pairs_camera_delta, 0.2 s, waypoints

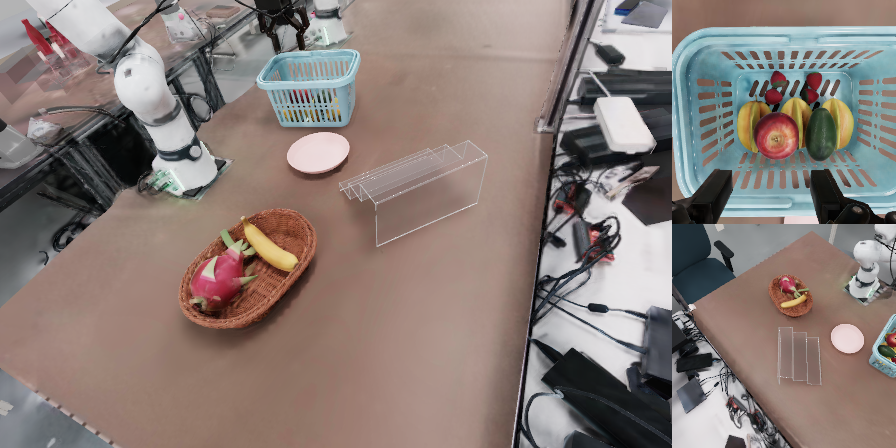R -144 -547 1143, 16 67 73, 96 7 -27, 63. Camera 706, -15 -67 -73

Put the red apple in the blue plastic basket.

position x=-4 y=-6 z=-5 rotation rx=+0.1 ry=-0.5 rz=+0.4
